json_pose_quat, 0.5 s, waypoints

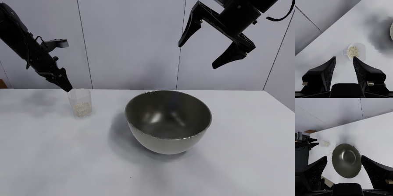R 411 -128 226, 35 49 -80, 7 -86 -50, 100. L 489 262 101, 29 -31 -91, -68 -73 3, 48. Camera 13 -3 327, 87 0 -50, 1 -100 1
{"right": {"position": [0.411, -0.128, 0.226], "rotation": [0.261, -0.948, 0.015, -0.180], "gripper": 0.100}, "left": {"position": [0.489, 0.262, 0.101], "rotation": [0.095, 0.909, -0.355, 0.195], "gripper": 0.048}}

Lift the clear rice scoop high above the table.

{"left": {"position": [0.496, 0.258, 0.106], "rotation": [0.094, 0.905, -0.359, 0.211]}}
